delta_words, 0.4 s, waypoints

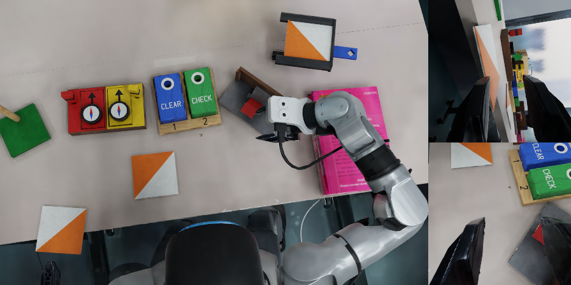R 93 779 215, -76 65 3, 2 -3 100, 47. L -348 892 -64, -9 7 99, 14 -99 8, 28. Camera 921, 0 97 23, 100 0 0

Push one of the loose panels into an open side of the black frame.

R right 0 tipaway 0 open 1 L left 2 down 29 near 4 tipaway 5 ccw 6 tipright 8 close 1
